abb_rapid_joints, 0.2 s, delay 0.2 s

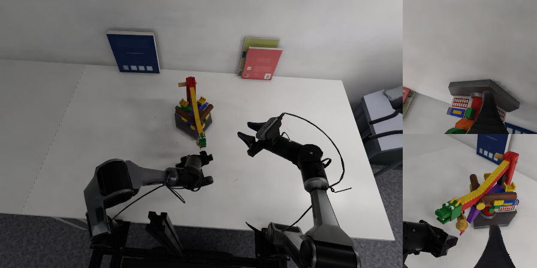R joints -7 65 -44 75 53 -97, 296 -162 277, 60 71 -37, 77 -63 4, 46. L joints -63 109 -58 68 41 44, 292 3 62, 69 -4 -72, -23 94 -27, 52. Camera -125 -22 948, 51 1 -86, 5 -100 2
T_ROB_R: MoveAbsJ [-7.1,64.6,-44.1,74.7,52.6,-97.2], vmax, fine, tool0;
T_ROB_R: g_MoveTo 46.2;
T_ROB_L: MoveAbsJ [-63.1,109.1,-58.2,68.3,41.2,43.5], vmax, fine, tool0;
T_ROB_L: g_MoveTo 51.6;

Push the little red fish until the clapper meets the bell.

T_ROB_L: MoveAbsJ [-64.9,115.0,-62.6,77.5,51.0,53.7], vmax, fine, tool0;
T_ROB_L: g_MoveTo 52.0;
